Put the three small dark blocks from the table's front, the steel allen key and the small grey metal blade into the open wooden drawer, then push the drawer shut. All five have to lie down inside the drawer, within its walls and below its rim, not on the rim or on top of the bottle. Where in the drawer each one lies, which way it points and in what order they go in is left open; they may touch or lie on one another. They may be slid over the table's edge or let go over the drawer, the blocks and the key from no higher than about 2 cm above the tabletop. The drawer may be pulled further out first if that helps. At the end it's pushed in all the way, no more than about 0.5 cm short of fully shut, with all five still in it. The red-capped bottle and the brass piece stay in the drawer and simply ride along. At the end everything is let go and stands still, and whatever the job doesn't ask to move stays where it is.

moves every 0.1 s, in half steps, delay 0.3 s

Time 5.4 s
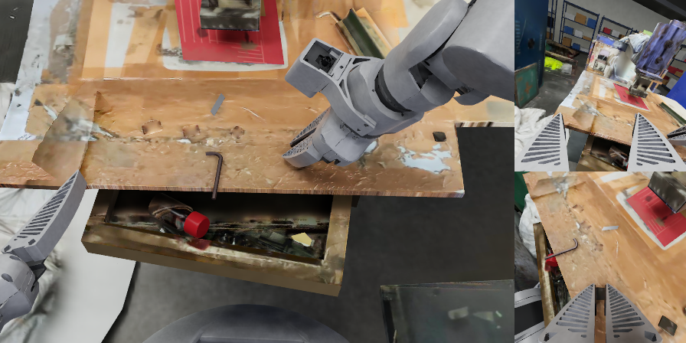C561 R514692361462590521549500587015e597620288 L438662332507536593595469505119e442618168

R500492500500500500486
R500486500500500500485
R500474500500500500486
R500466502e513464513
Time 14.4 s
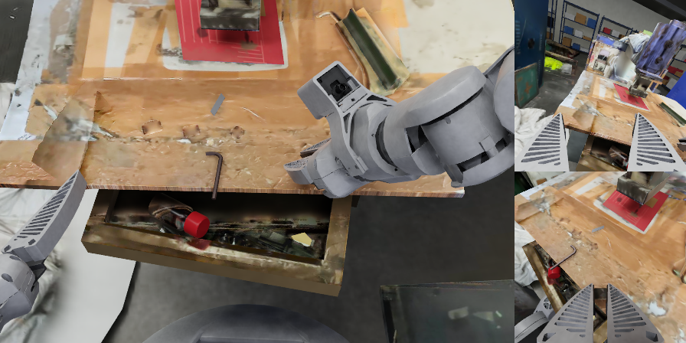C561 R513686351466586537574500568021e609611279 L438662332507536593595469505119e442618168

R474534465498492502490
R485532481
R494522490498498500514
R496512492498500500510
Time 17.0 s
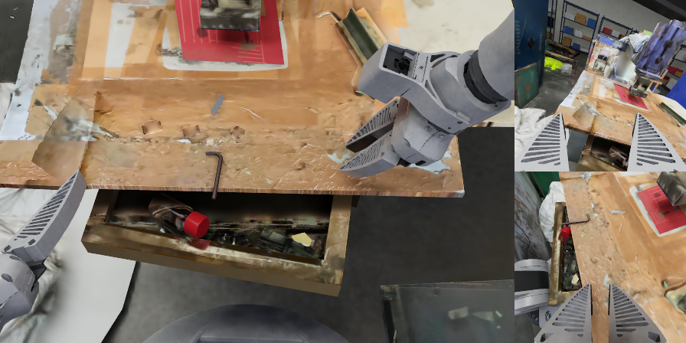C561 R540687358460591509520499598029e613602279 L438662332507536593595469505119e442618168

R550510534502492498500
R529512521
R512508507e500488504
R504502502e502486504
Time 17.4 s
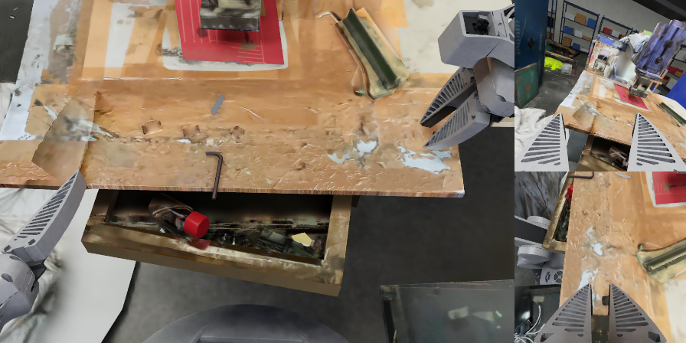C561 R562689367466594500500501600029e610600284 L438662332507536593595469505119e442618168

R497484514
R496490510
R498494508
R496494506
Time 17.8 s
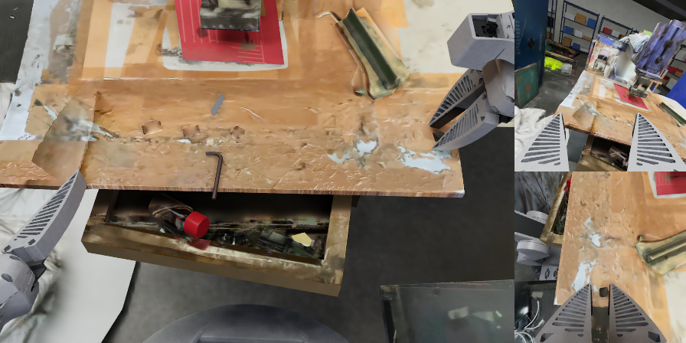C561 R565691367466594499499501600029e609599285 L438662332507536593595469505119e442618168

R498496504
R498496502
hold
hold
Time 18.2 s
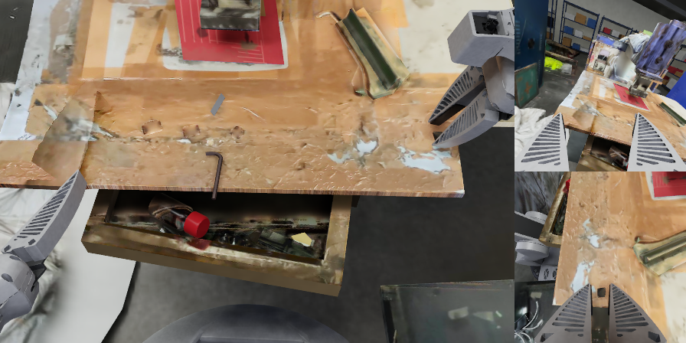C561 R564690368466594499499500600029e609599285 L438662332507536593595469505119e442618168

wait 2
R500504502e500502500
R498514502500504500500e498506500
R498518500e498506500
R498512496e498504500
R500508496
R500508494
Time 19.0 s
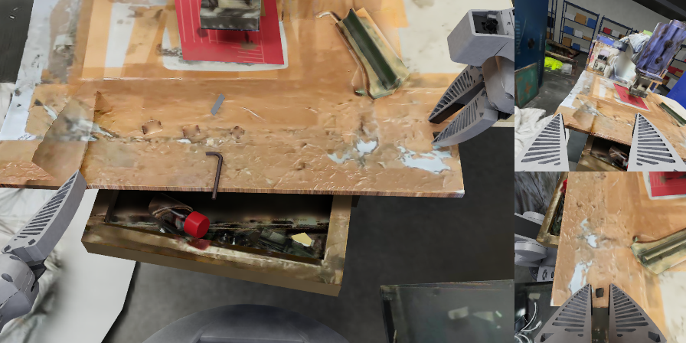C561 R564691369466594501501500600029e609599285 L438662332507536593595469505119e442618168

R500506494
R500506494
R500506496
R500504496
R500504496
R500502496
hold
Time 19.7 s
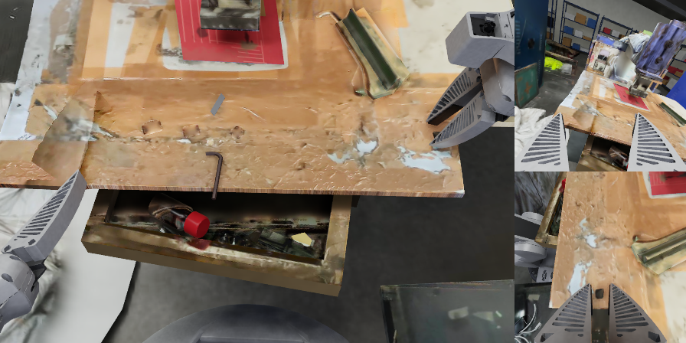C561 R564692369466594501502500600029e609599285 L438662332507536593595469505119e442618168

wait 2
R502500500500500500480
R502500500500500500480
R500500500500500500492
hold
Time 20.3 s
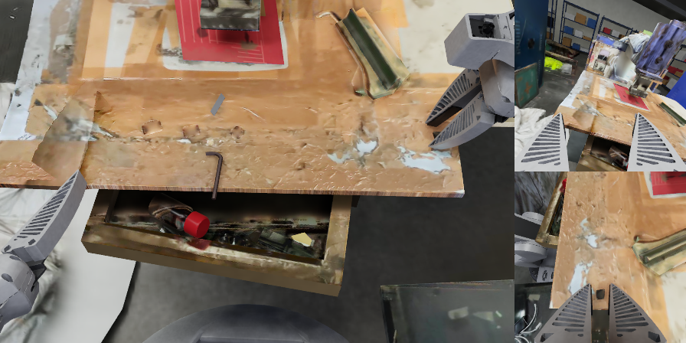C561 R564692368466594500501500600019e609599285 L438662332507536593595469505119e442618168

hold
hold
R500494500500500500488
R500486500500500500488
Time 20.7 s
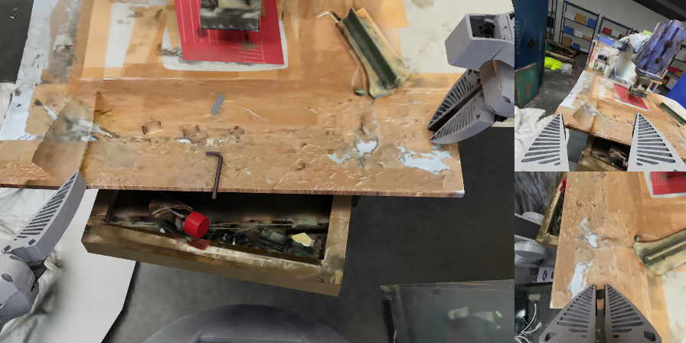C561 R564692368466594500501500600013e609599285 L438662332507536593595469505119e442618168

R500474502500500500489
R500466504
R500474506e504478502
R498486506e502482502
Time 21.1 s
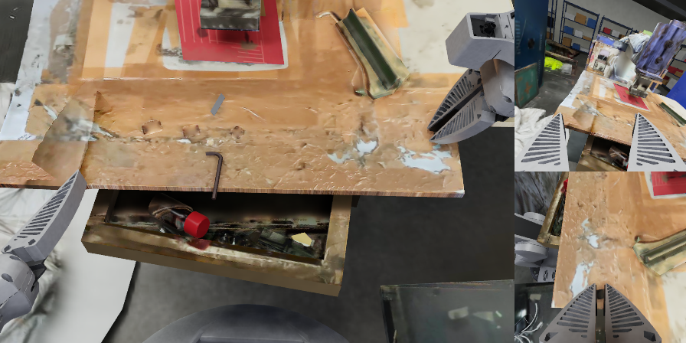C561 R564690368466594500501501600013e610598285 L438662332507536593595469505119e442618168

R498488510
R496492508
R496496504
R496496502
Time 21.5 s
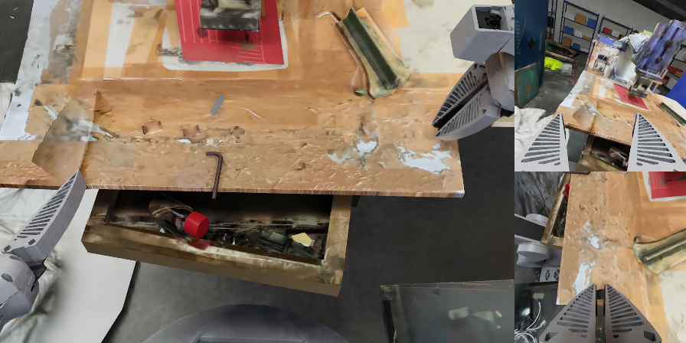C561 R565688368466594500502501600013e610596285 L438662332507536593595469505119e442618168

R498498502
hold
hold
hold
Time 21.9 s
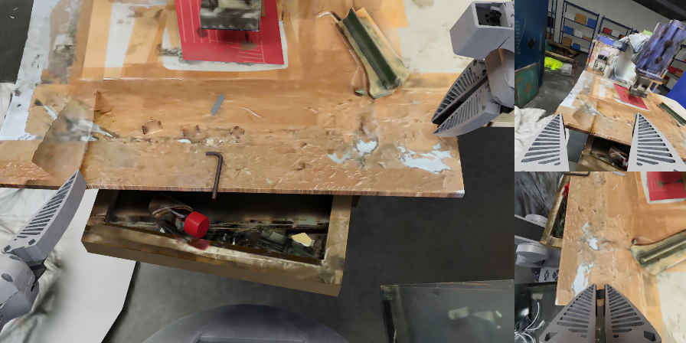C561 R564687368466594500501500600013e610596285 L438662332507536593595469505119e442618168

R482500493
R465500486
R437500473
R418500464
R394500451
R381500445e493484514
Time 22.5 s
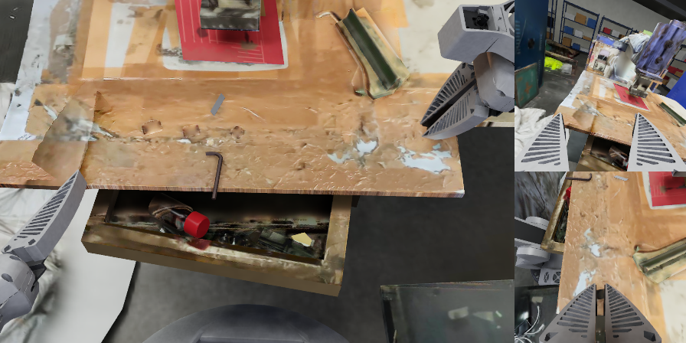C561 R557687366466594500501500600013e610595285 L438662332507536593595469505119e442618168

R373498444e483486527
R374494450
R372496448
R371500444
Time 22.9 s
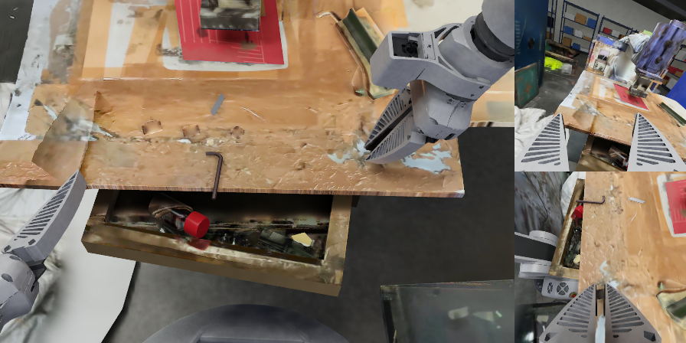C561 R534688355465594500502501600012e608594288 L438662332507536593595469505119e442618168

R388502449
R404502454
R422512463
R437522469
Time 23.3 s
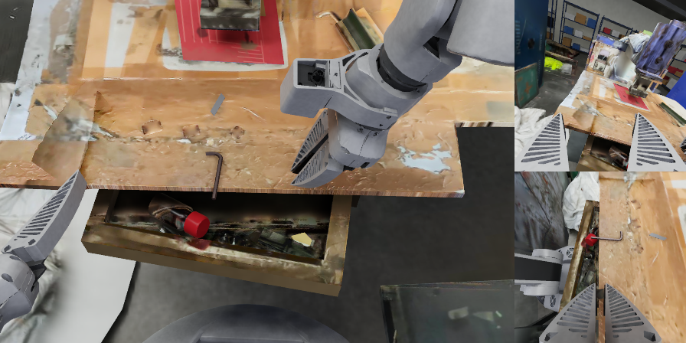C561 R510687346465594501502500600012e601595295 L438662332507536593595469505119e442618168

R463528480
R483528489
R496516498500500500514
R498508500500500500510
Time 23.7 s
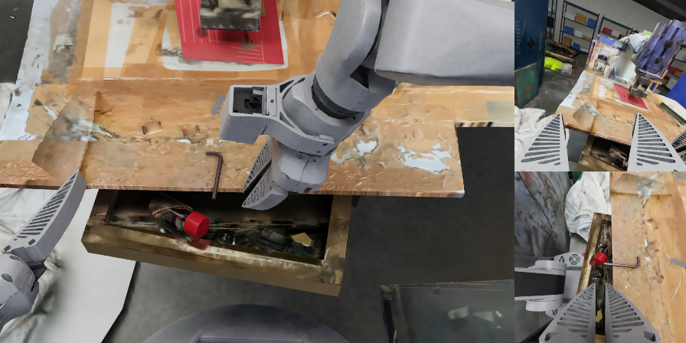C561 R498690341466594500501500600012e595599300 L438662332507536593595469505119e442618168

R500504502500500500509
R500502500
hold
hold
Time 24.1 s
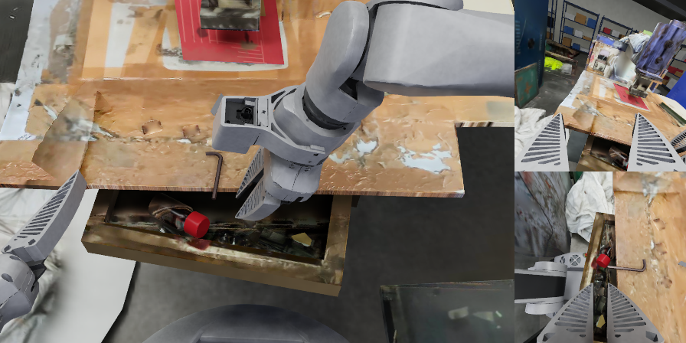C561 R497692340466594500501501600021e593601301 L438662332507536593595469505119e442618168

hold
hold
hold
hold
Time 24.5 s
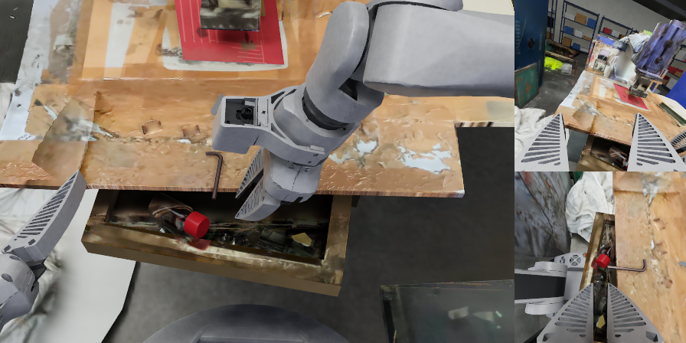C561 R497692340466594500501501600021e593601301 L438662332507536593595469505119e442618168

R500484502
R500470504
R493462524502506502505
R488464543502514504505
R483478565502522506509
R479492575500526506508e471502517
R474502593500534508514e459510522
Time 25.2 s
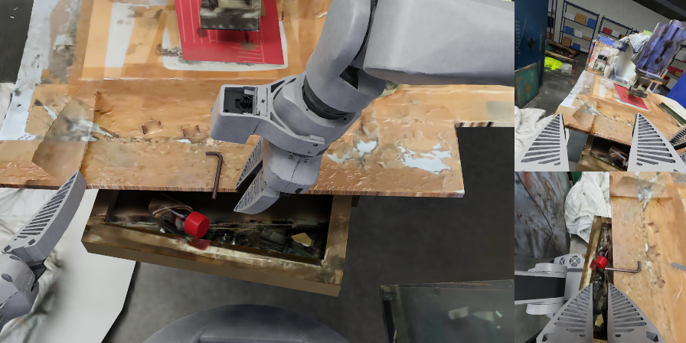C561 R496687344465594502506500600024e592600302 L438662332507536593595469505119e442618168

R467498616502540510510
R467500612502536510512
R470508595498532508508
R473514575498520504506
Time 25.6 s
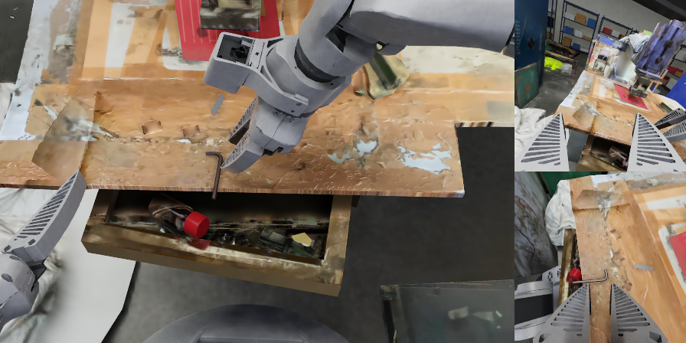C561 R491685364461591513529499596039e585601305 L438662332507536593595469505119e442618168

R477518559500510502500e455494518
R480516539e471488513
R485502533
R491498516
